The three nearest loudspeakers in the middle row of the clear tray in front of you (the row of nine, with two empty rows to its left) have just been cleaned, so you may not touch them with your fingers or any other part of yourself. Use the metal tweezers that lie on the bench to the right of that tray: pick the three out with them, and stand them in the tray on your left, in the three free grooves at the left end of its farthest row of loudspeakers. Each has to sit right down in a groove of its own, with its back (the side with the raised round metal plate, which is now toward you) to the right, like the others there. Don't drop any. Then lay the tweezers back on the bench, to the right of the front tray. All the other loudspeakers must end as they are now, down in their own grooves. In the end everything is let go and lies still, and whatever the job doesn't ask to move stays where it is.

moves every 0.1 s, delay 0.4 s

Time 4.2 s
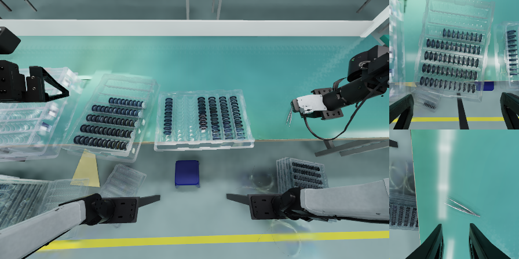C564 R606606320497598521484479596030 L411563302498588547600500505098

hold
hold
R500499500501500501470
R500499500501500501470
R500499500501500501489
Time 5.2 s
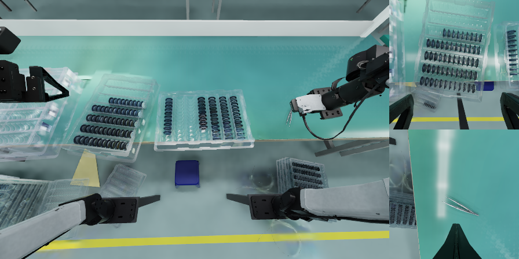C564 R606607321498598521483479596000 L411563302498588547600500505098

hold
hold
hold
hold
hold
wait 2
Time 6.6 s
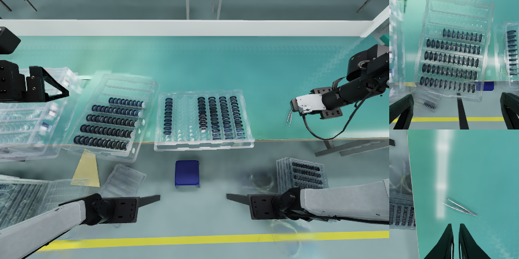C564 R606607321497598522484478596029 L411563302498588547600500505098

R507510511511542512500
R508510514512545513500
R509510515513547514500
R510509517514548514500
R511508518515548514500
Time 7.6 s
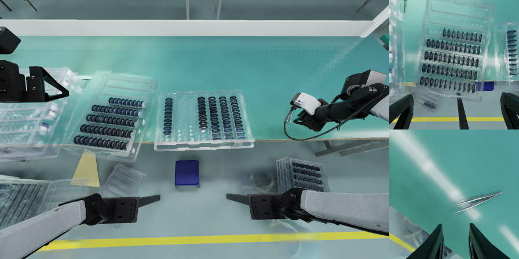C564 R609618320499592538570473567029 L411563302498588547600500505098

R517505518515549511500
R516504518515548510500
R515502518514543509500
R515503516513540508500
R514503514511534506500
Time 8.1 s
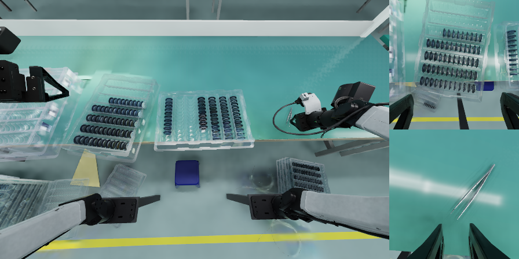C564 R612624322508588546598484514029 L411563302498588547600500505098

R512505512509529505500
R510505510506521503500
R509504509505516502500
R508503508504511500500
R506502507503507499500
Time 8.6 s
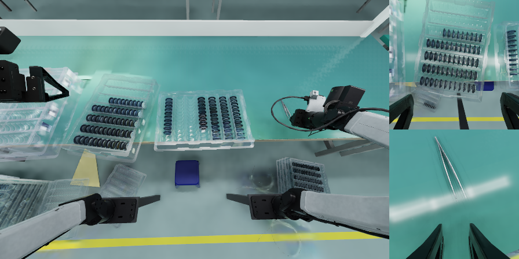C564 R614626325518585550595497470029 L411563302498588547600500505098

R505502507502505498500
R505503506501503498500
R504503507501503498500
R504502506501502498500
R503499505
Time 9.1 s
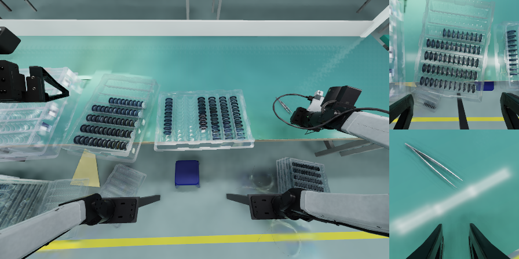C564 R615626325521584550591501459029 L411563302498588547600500505098

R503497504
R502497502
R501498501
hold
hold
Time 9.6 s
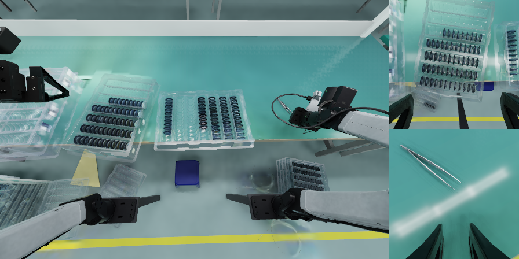C564 R616627327524583550590500457029 L411563302498588547600500505098

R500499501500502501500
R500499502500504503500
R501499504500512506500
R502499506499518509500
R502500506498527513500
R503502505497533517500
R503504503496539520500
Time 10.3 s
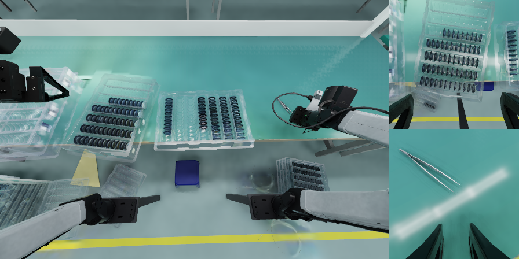C564 R616627328525583550589502454029 L411563302498588547600500505098

R503505501495542521500
R502506498494544522500
R501507496494545523500
R500507495493545523500
R499507494493545524500
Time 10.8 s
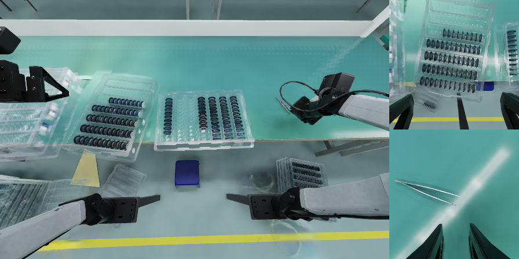C564 R618625334525588541564516425029 L411563302498588547600500505098

R498507494493545524500
R497507493493545525500
R497507493492546526500
R497507493492546526500
R495507492492544526500
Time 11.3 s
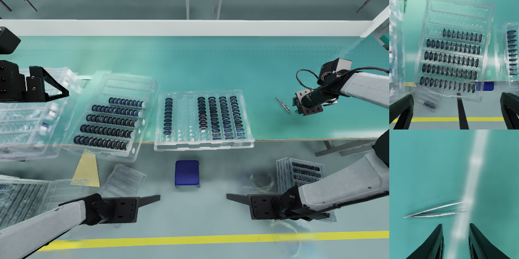C564 R620625340519594527513525404029 L411563302498588547600500505098

R494506491492542525500
R492505490492537523500
R492505491492534521500
R492505490493528519500
R492505490493524516500
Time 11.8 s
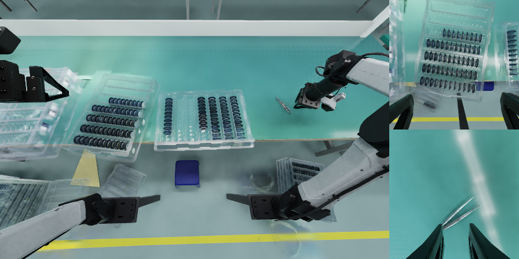C564 R622626345505598520456520412029 L411563302498588547600500505098

R493505489493517513500
R493504489493512511500
R494504489494508508500
R494504488494505507500
R495504487494503505500
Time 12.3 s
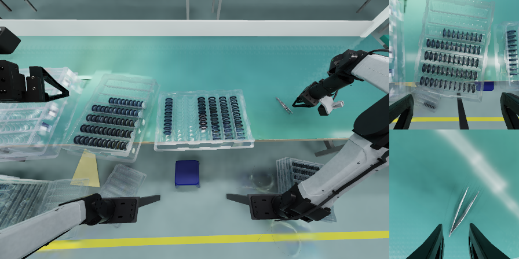C564 R622626347493598518427508432029 L411563302498588547600500505098

R496504488494502505500
R496504488495501504500
R497504489495501504500
R497503492496500503500
R497503495497500502500
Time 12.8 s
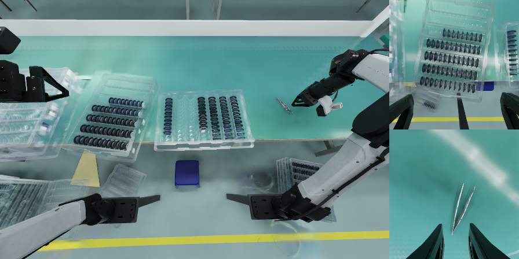C564 R621626346490598518423504436029 L411563302498588547600500505098

R498501498
hold
R500498501
R500498502
R501498502
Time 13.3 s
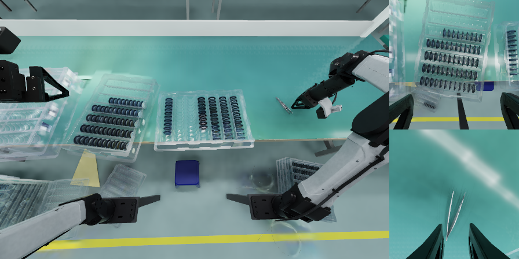C564 R620627343487598513422498437029 L411563302498588547600500505098

R501498502
R500499501
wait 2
R500505499
R500510498
R500518498
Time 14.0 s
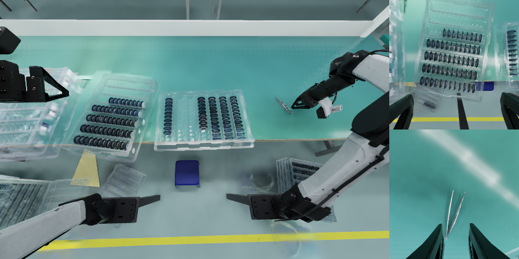C564 R621627344487598513422498437029 L411563302498588547600500505098

R500525497
R501524498
R502523500
R502520500
R502519500
R501515499
R501512499
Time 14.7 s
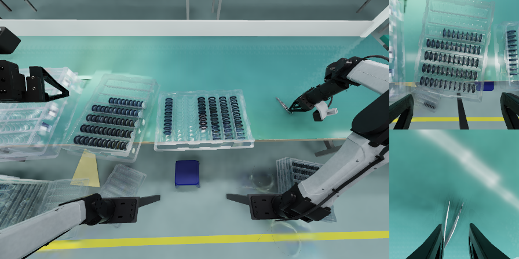C564 R620632343487598513422498437029 L411563302498588547600500505098

R501509498
R500509497
R500509497
R500508497
R501505498
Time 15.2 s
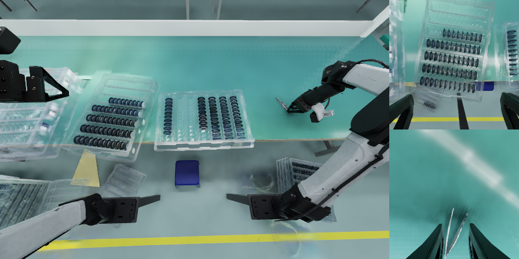C564 R621635344487598514422499437029 L411563302498588547600500505098

R501502499
hold
hold
hold
R500500500500499499470
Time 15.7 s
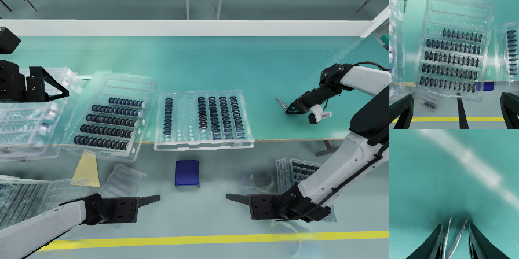C564 R620637343487598513422498437029 L411563302498588547600500505098

R500500500500499499470
R500500499500500500488
hold
hold
hold
hold
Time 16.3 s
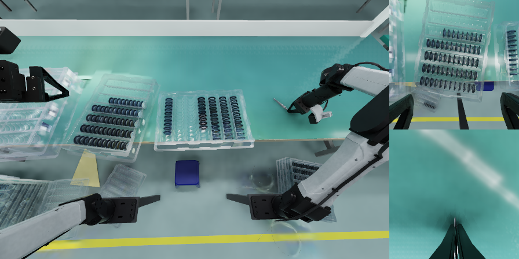C564 R621637343487598514422499437004 L411563302498588547600500505098

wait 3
R500493499 L506502500501502499500
R500486499 L512504501503504499500
R498467498500499500497 L531509503507511497492
R496447498 L546510504512516495492
R478437496503489502497 L565511506518523492487
R461432496508480504497 L575511510523526489491
R440443489510471507497 L583512514525529488487
R424458486510465509497 L585511518527529486491
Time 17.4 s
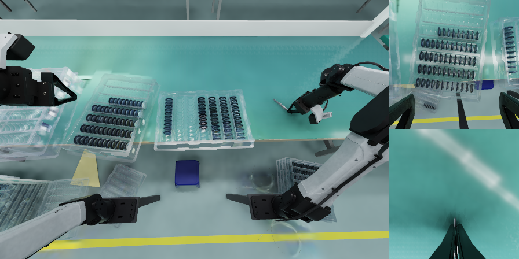C564 R620635342486598511423496437004 L418568302503588548600498496091

R418472484509462511497 L587508521528529485487
R420476486510461512497 L587505521529529484491
R424475488512461512497 L589501522530529484486
R424473488513461512497 L589497521530530483491
R424471488514462512497 L591497521530531482487
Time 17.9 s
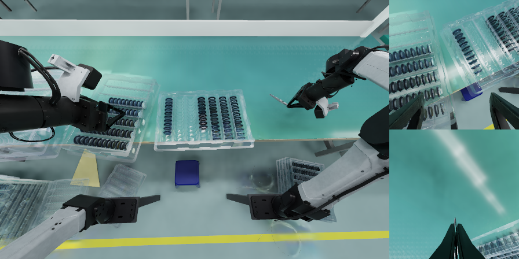C564 R601620336476596512447497416004 L449581302534574557590492456070

R423471487513462512497 L591498519530531482491
R429473487512465512497 L591496515531532482487
R436474488511468512497 L590492513532532481491
R448477489509474511497 L583487513530528482491
R456477491508478509497 L576486512528525483495
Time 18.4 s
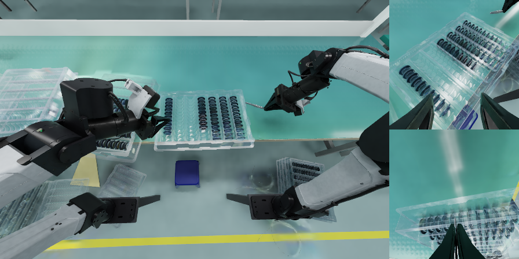C564 R572616330460591505493502400004 L483594307566554552565494424049

R468479493507484508497 L567481514523518485500
R475479496506489506497 L562477517520513486500
R484480499506493505497 L553480516516508489500
R489481501505496504496 L546487515511505492500
R491481501505497504497 L533491511508502495500
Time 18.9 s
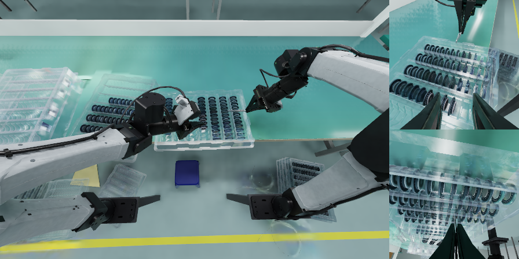C564 R553613325451587496526510404004 L513605311586536535536505407036

R492481502504498504497 L523493510506500496500
R492481501504498504497 L513492507505499497500
R492481502504499504497 L508492506504499497500
R493482502504499503497 L506492505504500497500
R495486503504499502497 L505492504504500497500
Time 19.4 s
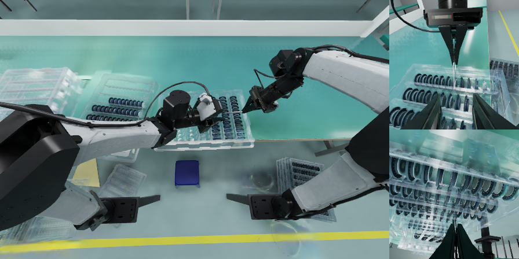C564 R551613325450587494530511405004 L529604316591526532530512405036

R497492502 L505493504503500498500
L505493504503500498500
R500502501 L504494503503500498500
R500502501 L503496501
R500502501
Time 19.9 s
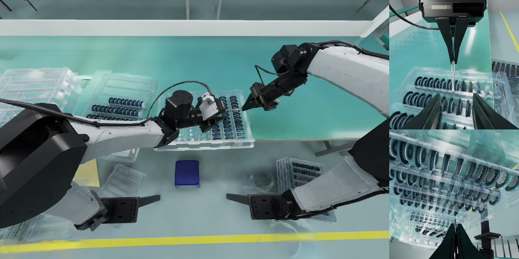C564 R549608325448585497531516406004 L530603317591525533530513406036

R501502501
R501502501
R501502501
R501502501
R501502501
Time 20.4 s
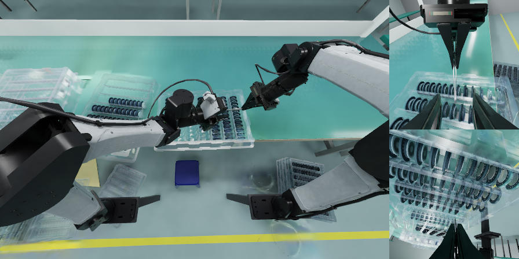C564 R549608325447585497531516406004 L531602317592522533531515406036

R501502501
R501502501 L506501503
R501502501 L512502505
R501502501 L522506508499500500473
R501502500 L527511509499500501473
R500502500 L525513509498500501486
R500502500 L519513507
R500502500 L512510505497499502500
R500502500 L508508504497499502500
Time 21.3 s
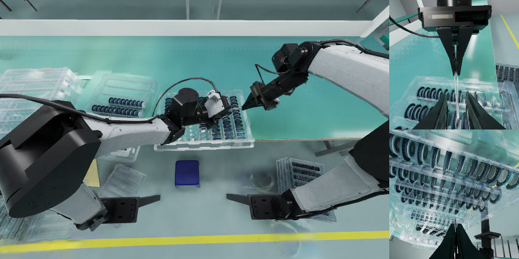C564 R549608325447585497531516406004 L537602320592521533530517406009

R500502500 L505506502497499501500
L502506501497499501500
L499506500497499501500
L499505500497499501500
L499505500497500501500
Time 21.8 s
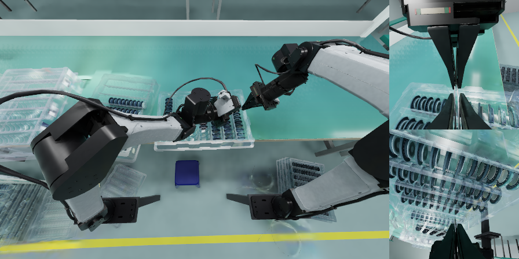C564 R549608325448585497531516406004 L544604322592521533530517406008

L500505499497500501500
L500505499497500501500
L499505500
L500504500
L500502499
hold
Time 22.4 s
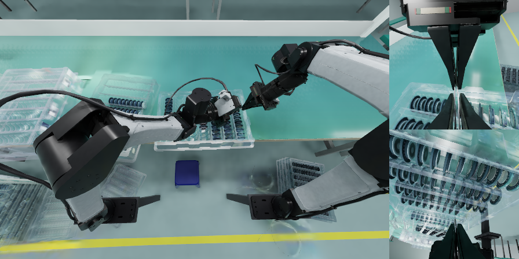C564 R549608325448585497531516406004 L544605323592521533530516406008

hold
hold
R500500500499500501526
R499500500500500501526
R499500500499500501519
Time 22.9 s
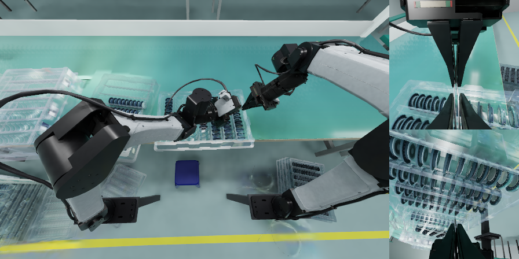C564 R549608325448585497531516406004 L544606322592523533531515406008

hold
hold
L500498500
R504494500
R508488500
R517476501 L494497498
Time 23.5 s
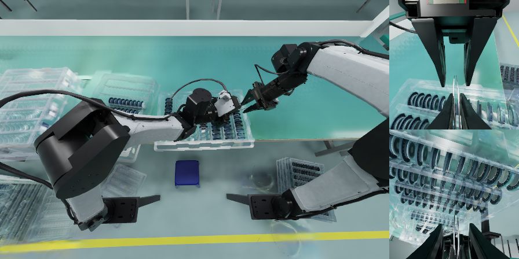C564 R549608325447585497531516406029 L543606322591523533530514406008

R526467502 L487496495
R533472503 L475494492498501507500
R536481501 L465489488496503514500
R528493497497498500500 L459478491495504522500
R520498495497497500500 L456476491493506529500
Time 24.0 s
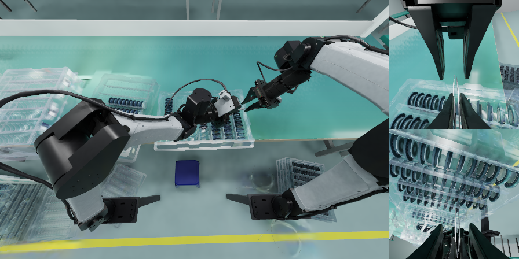C564 R552603327447585498530517406029 L543607322591524533530514406008

R509498494498497500500 L456488488490508535500
R504496496500497499500 L454500484486509540500
R502496497 L449511478483508543500
R502497498 L444515475482508545500
R502497498 L444520475482507543500
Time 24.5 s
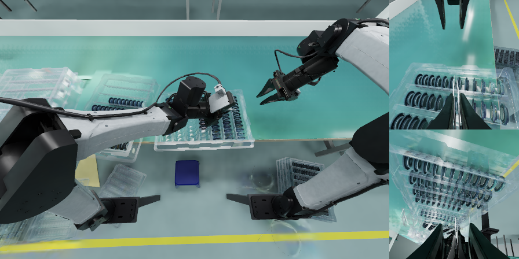C564 R563599329447585498529516406029 L532600321584546528524515404008

R502497499 L443528476482506543500
R502497499 L446538478483504537505
R502498499 L450538482485503531505
L460533486489502521500
L471525493493502513500
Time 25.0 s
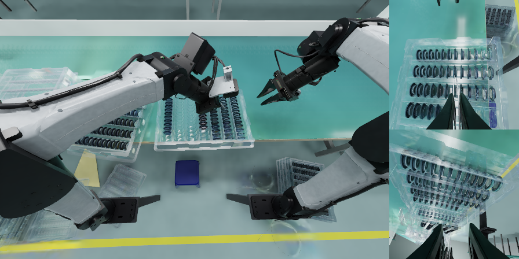C564 R563599328447585497530516406029 L521596319559579514511510401008

L480514495496501508500
L485510495497501506500
L487509494497501505500
L488509494496500505500
L488509494496500505500
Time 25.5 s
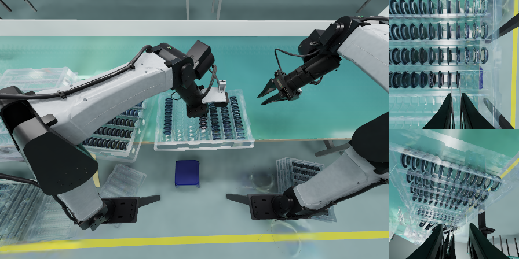C564 R563598328447585497531516406029 L511605316540591504507502400012

L488509494496500504500
L490508495497500504500
L493505496498500503500
L497501498
hold
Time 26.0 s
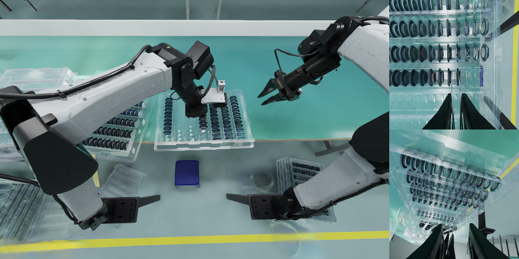C564 R563598328448585497531516406029 L510606316539592503506501400012

hold
hold
L500506501
L500511502
L501512503
